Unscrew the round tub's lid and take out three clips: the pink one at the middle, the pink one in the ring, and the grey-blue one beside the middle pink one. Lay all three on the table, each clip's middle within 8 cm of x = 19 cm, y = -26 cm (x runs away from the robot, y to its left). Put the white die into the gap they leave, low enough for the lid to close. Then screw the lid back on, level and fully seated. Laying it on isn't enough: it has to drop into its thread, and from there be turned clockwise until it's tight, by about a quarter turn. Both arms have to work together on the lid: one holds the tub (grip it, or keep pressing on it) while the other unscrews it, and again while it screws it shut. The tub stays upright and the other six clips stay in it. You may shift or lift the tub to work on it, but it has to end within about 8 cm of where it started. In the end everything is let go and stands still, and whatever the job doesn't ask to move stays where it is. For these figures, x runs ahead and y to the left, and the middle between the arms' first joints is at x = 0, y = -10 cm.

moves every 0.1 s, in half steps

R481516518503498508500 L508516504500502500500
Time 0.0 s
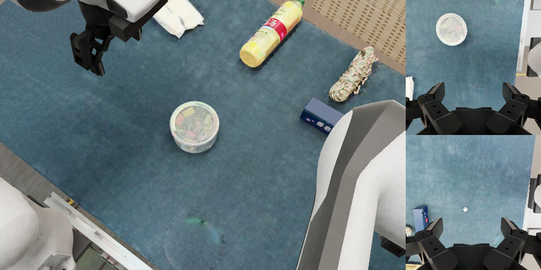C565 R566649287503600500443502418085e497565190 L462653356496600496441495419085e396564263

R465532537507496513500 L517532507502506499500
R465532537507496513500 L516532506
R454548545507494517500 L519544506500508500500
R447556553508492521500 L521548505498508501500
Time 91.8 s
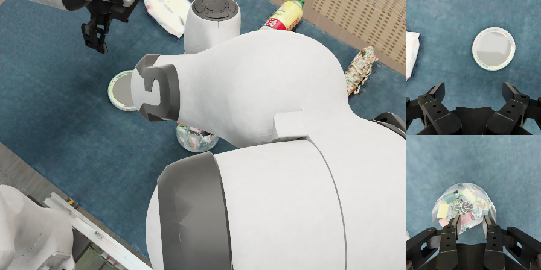C565 R497710351493599491563497423034e516573267 L449695397500600500458500409085e420559310

R492504506514448495500
R486506505516466491500
R484504502516474491500
R486504500511484495500
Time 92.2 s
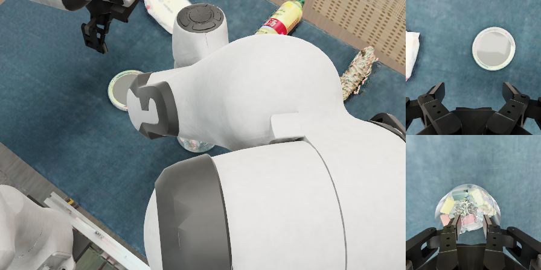C565 R495711351499600497577499436034e516572267 L449695397500600500458500409085e420559310

R492504499508492497500
R498504501
R502506503
R502506503
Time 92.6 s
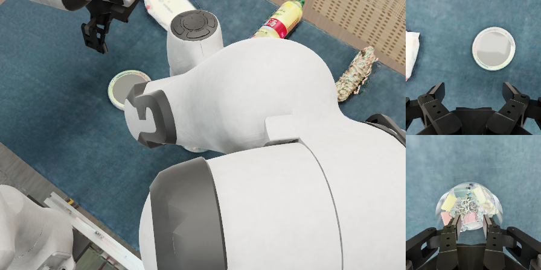C565 R495712351500600499578500438034e516572266 L449695397500600500458500409085e420559310

R501504504
R499504506
R498502504
R498502504
R498502504
R498504504
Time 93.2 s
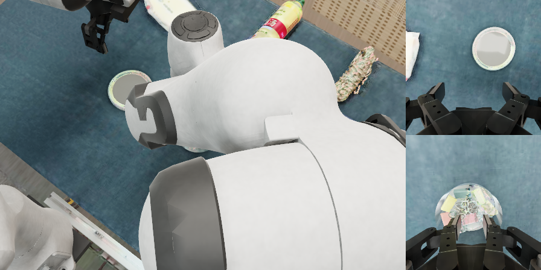C565 R495712351500600500578500438034e515572267 L449695397500600500458500409085e420559310

R498504504
R498504501
hold
hold
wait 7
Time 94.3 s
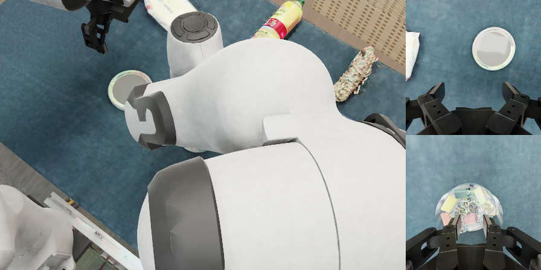C565 R495712351500600500578500438034e515572267 L449695397500600500458500409085e420559310

hold
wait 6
R499500506500494500500
R497500507500486500500
R497502507500486500500
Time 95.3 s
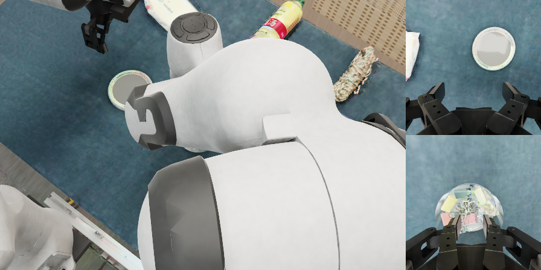C565 R495712351500600500579500439034e515572267 L449695397500600500458500409085e420559310

R496504508498486501500
R497506507498490501500
R496508505498492501500
R496508505498492501500
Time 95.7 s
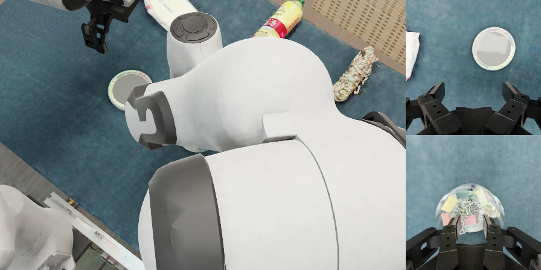C565 R495713351500600500581500441034e515573267 L449695397500600500458500409085e420559310

R498508504498494501500
R496508505500494500500
R496508505
R496506505
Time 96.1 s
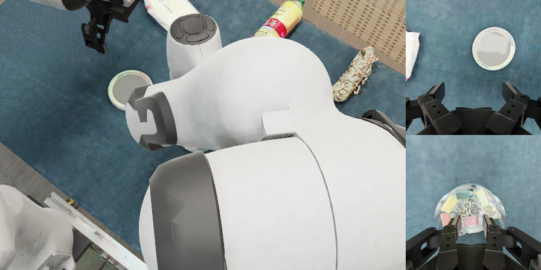C565 R495714352500600500582500442034e515573268 L449695397500600500458500409085e420559310

R498504504
R498504504
R498504504
R498502504
R497502502
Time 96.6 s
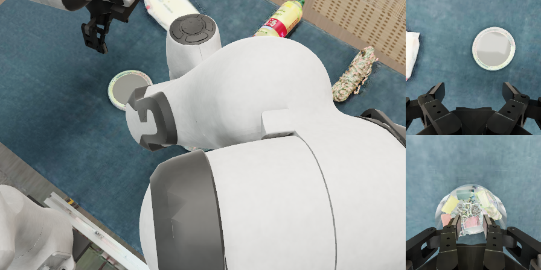C565 R494714352501600500582500443034e515574268 L449695397500600500458500409085e420559310

hold
hold
hold
hold
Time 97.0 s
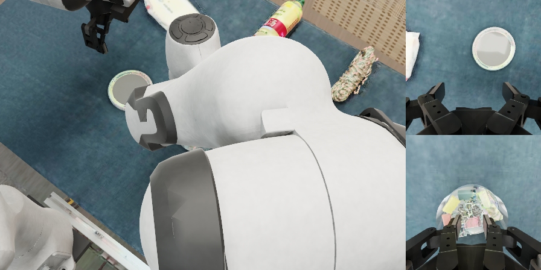C565 R494714352500600500583500444034e515574269 L449695397500600500458500409085e420559310

hold
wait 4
R502500499498500501466
R502500499498500501466
R502500499500500500467
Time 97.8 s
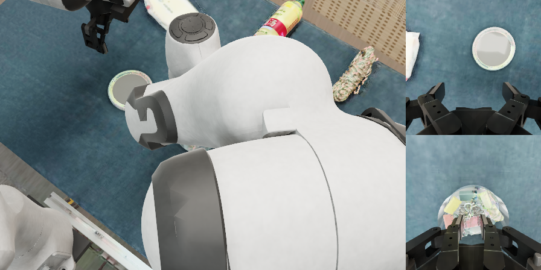C565 R494714352500600500583500444025e516574269 L449695397500600500458500409085e420559310

R505502497500500500475
R503502498500500500475
R503502498500500500475
R503502498
R503502498
R503502498
R503502498
R503502498
R503502498
R503502498
R503502498
R503502498
R503502498
R502502496
R502502496
R502494496
R502488496
R502466496
R502444496
R513424466494506499490
R516406437492512499490
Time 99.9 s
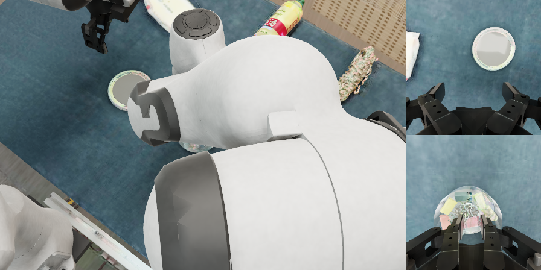C565 R496712351501600498582498443025e516572266 L449695397500600500458500409085e420559310

R518418411489516498490
R517440397490518497490
R519462388490518497490
R508474415494514499490
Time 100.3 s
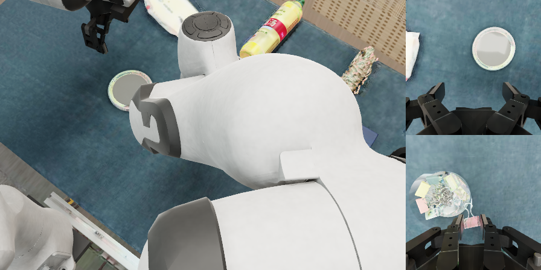C565 R501706339502600492578494438025e516566257 L449695397500600500458500409085e420559310

R508480418493516497490
R511482419493518497490
R515482411490522497490
R509480430494518499490
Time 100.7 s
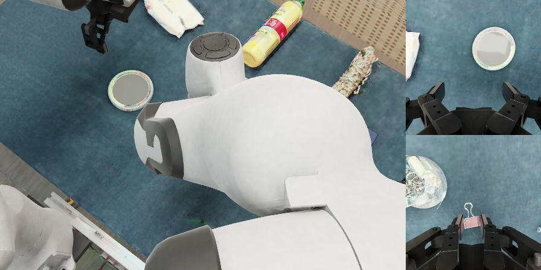C565 R504708327502599486574489434025e516564252 L449695397500600500458500409085e420559310

R512478427493518497490
R515478421493518497490
R518480408492520496490
R512478430495518496490
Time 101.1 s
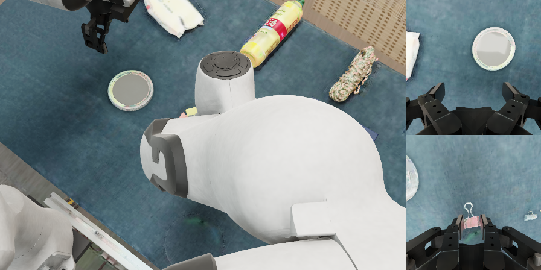C565 R508709316502598481569485430025e517562248 L449695397500600500458500409085e420559310

R515478428495518496490
R517478424495520496490
R521480412492522496490
R516478432495518496490
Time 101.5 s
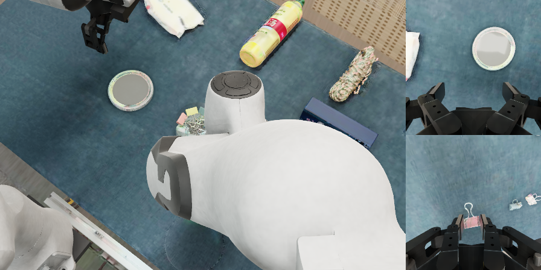C565 R511710305501597476564480426025e517560243 L449695397500600500458500409085e420559310

R516480430495518496490
R518482426494520495490
R522488413492522496490
R515486435495518496490
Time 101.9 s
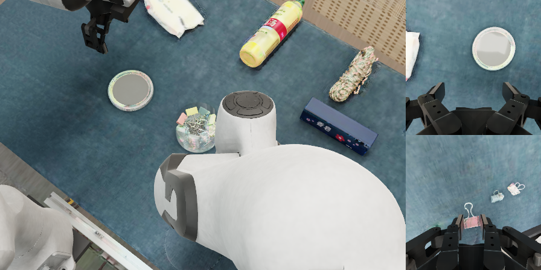C565 R515711294501595470558475423025e517559239 L449695397500600500458500409085e420559310

R513498442497516495490
R510506451497516495490
R507514455498514497490
R507514465499512496490
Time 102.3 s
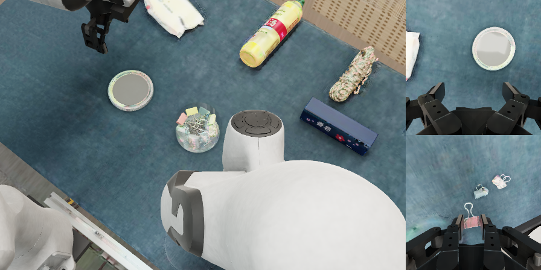C565 R517713286500594466554471421025e517559237 L449695397500600500458500409085e420559310

R505520479502510496490
R501522492503508498490
R500524500503506498490
R500524503503506498490
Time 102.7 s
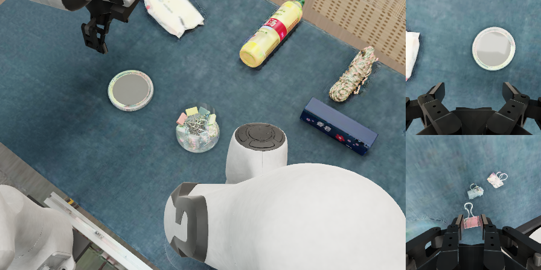C565 R517716283500594466552472420025e517559239 L449695397500600500458500409085e420559310

R501522504502506496490
R501522504
R501520504
R502518506
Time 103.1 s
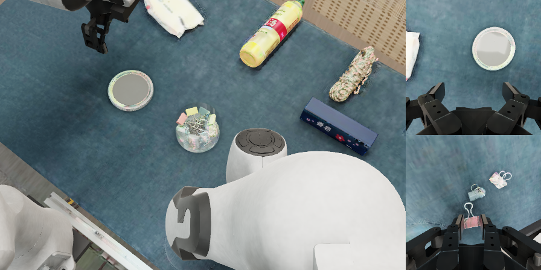C565 R517719282499594466551471419025e518560242 L449695397500600500458500409085e420559310

R502512506
R503506508
R504502509
R503500510
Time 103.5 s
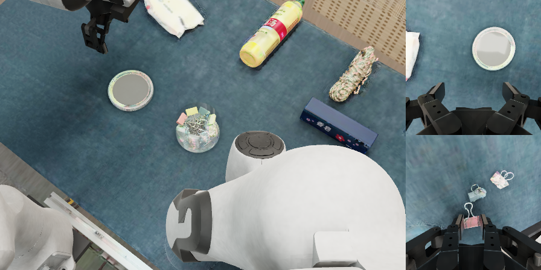C565 R517721282499594466551471419025e519561244 L449695397500600500458500409085e420559310

R503500510
R504500509
R504500509
R504500509
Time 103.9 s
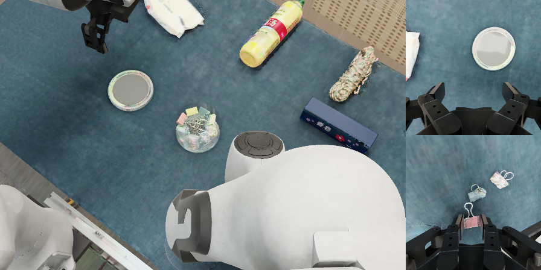C565 R517721282499594466551471419025e518561244 L449695397500600500458500409085e420559310

R504500509503500498514
R504500509503500498511
R504500509503500498511
R504500512503502498507
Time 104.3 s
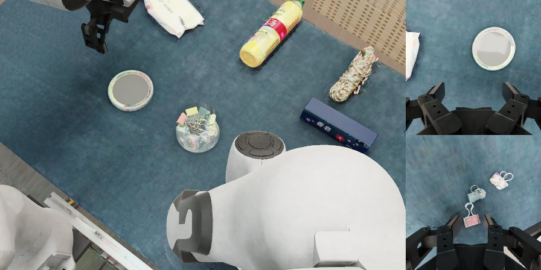C565 R517721282499594466551471419036e519561244 L449695397500600500458500409085e420559310

R500498510
R500498507
R500500500500500500500
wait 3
R500468510
R500436520500502500500
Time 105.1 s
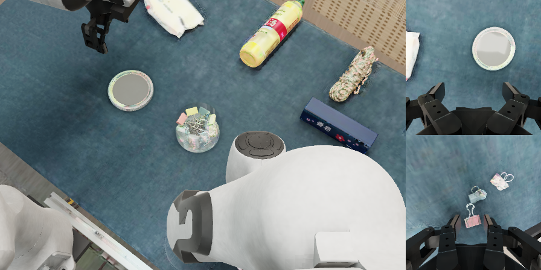C565 R517720282500594466551471419036e518560243 L449695397500600500458500409085e420559310

R505412524508516501500
R506394525517530503500
R530408525522536504500
R555430522522536504500
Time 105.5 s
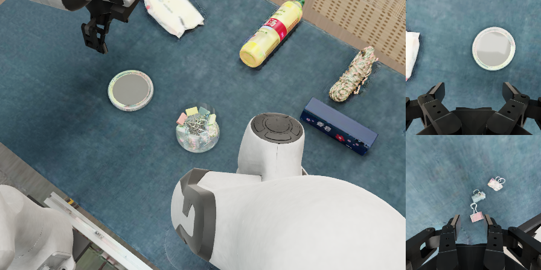C565 R521710289496596473540477411036e517558232 L449695397500600500458500409085e420559310

R561454513520532503500
R566476514516530506500
R567490521515526507500
R571496528515524507500
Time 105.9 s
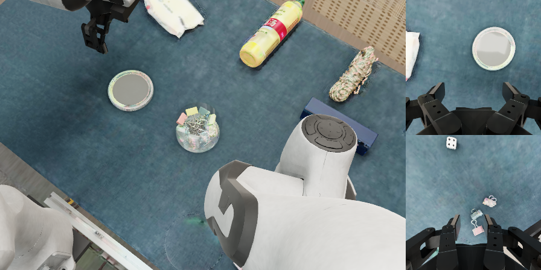C565 R533706292493598483526485405036e518557227 L449695397500600500458500409085e420559310

R549498524510516507500
R551502530510516507500
R555504539510516507500
R568506547513518508500
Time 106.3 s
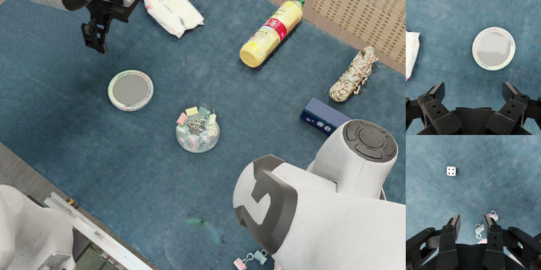C565 R543706295491599489517491402036e521557228 L449695397500600500458500409085e420559310

R552506539510514507500
R552512539509516506500
R547514538509516506500
R544514537510516507500
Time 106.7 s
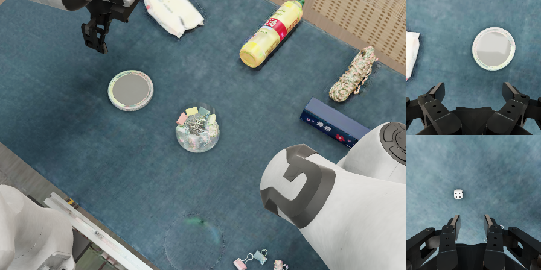C565 R552707299489599495508496400036e524558233 L449695397500600500458500409085e420559310

R542514534509514506500
R530510528506510505500
R517514524505506504500
R508516521503502505500
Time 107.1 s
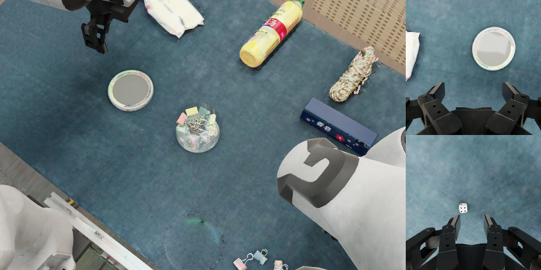C565 R558710301488599498502498400036e527560237 L449695397500600500458500409085e420559310

R504518519
R504518519
R504518519
R504518519
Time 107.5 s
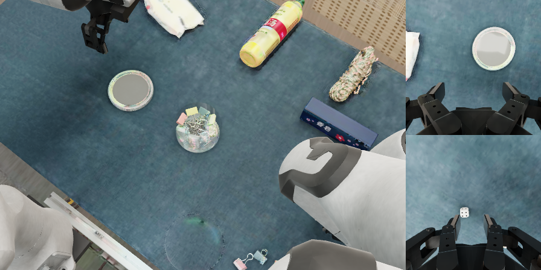C565 R559713301488599498502498400036e529561241 L449695397500600500458500409085e420559310

R504518519
R503512518
R500506517
R499502516
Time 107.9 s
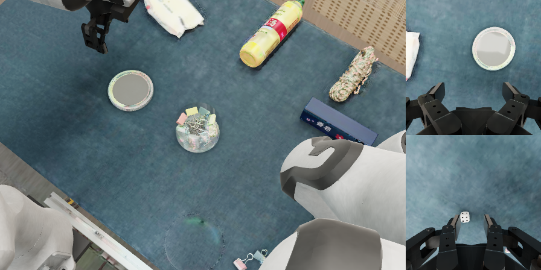C565 R560715302487599498502498400036e530562244 L449695397500600500458500409085e420559310

R496498515
R495498513
R494498509
R493500505
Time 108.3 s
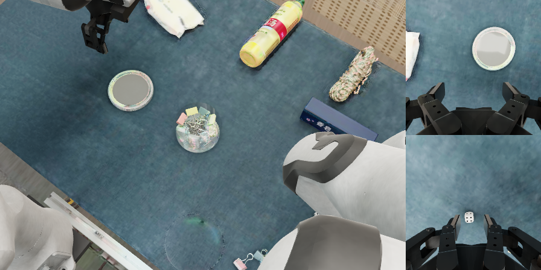C565 R560715304487599500502500400036e530562244 L449695397500600500458500409085e420559310

R494500502
R494500499
hold
hold
hold
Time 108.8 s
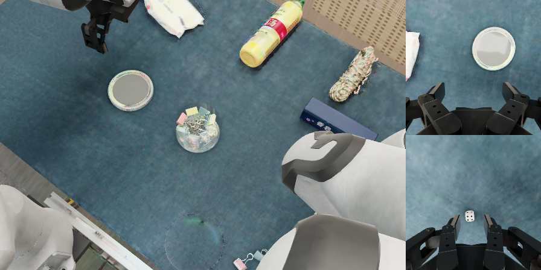C565 R559715304486599499503500400036e530562245 L449695397500600500458500409085e420559310

hold
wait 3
R498506501500492500500
R496512505500484500500
R495522506500482500500
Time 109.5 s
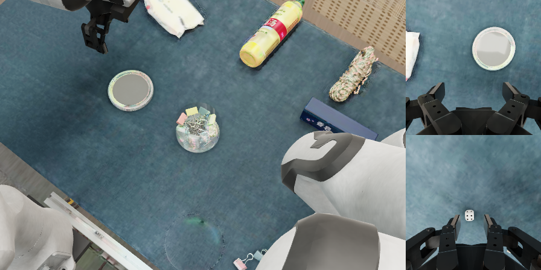C565 R559715304486599499507500400036e530562245 L449695397500600500458500409085e420559310

R493526507500484500500
R497526507500488500500
R499526506502494499500
R503524505
